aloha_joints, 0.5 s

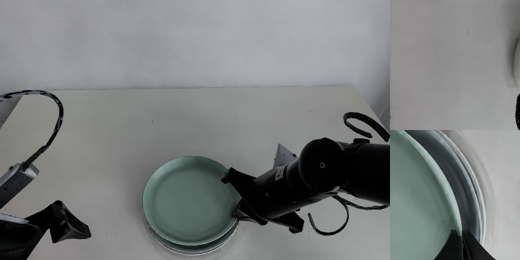R joints 32 94 -47 31 28 32, 259 -66 61, 20 44 -87, -35 -80 -49, 4. L joints 5 59 -24 -40 49 -1, 181 212 81, 25 -41 -88, 45 -75 48, 93. Camera 17 -1 509, 70 2 -71, 2 -100 -1
[0.088, 1.033, -0.423, -0.703, 0.850, -0.020, 0.99, 0.553, 1.636, -0.827, 0.547, 0.495, 0.555, 0.04]

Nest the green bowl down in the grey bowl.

[0.088, 1.033, -0.423, -0.703, 0.850, -0.020, 1.00, 0.551, 1.646, -0.823, 0.542, 0.500, 0.559, 0.00]
